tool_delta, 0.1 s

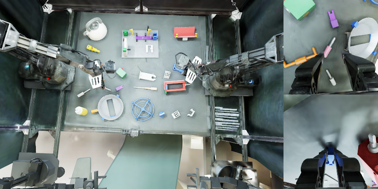R 247 1003 322, -39 90 19, -44 0 -90, 11. L -210 947 235, 24 95 -21, 22 -26 -94, 38. Camera 1016, 0 98 18, 100 0 0

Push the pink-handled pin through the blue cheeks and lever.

R500500500500500500489 L493499508506491521499
